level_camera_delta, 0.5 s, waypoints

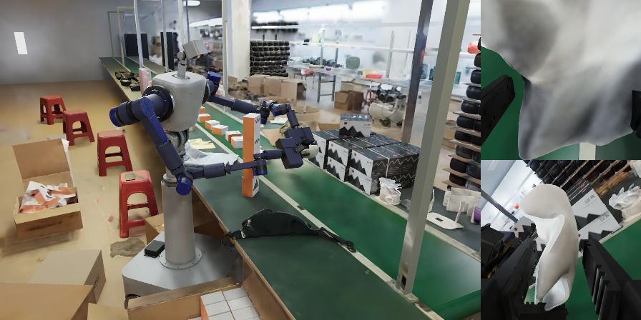R 326 579 1707, 86 10 51, 31 69 -66, 27. L 342 619 1771, 29 75 -59, -88 -4 -47, 62. Camera 1333, 0 34 94, 100 0 0

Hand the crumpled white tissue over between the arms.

R500498501500500501473 L485469527500501501520
